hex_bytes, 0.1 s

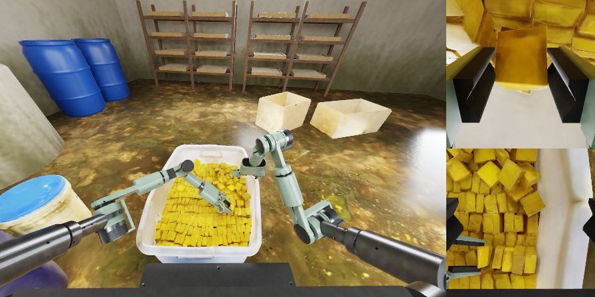R 132 585 522, 0 91 41, 100 -1 0, 75. L 48 753 455, 73 65 -19, 8 19 98, 36. Base. Camera 1027, 1 61 79, 100 -2 0

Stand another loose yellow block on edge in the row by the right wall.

8008008008008008000008057F0840800800800986800800800
